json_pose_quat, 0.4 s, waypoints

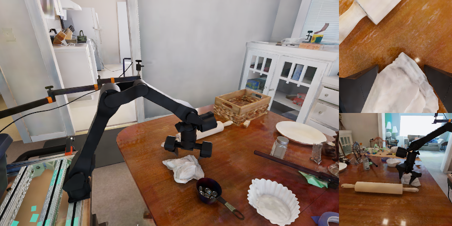R 418 38 21, 15 22 -96, 83 -55 0, 85. Camera 151 -478 524, 30 84 -46, 94 -33 1
{"arm": {"position": [0.418, 0.038, 0.021], "rotation": [0.063, -0.873, -0.468, -0.120], "gripper": 0.085}}

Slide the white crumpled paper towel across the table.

{"arm": {"position": [0.395, 0.038, 0.020], "rotation": [0.067, -0.848, -0.515, -0.109], "gripper": 0.086}}
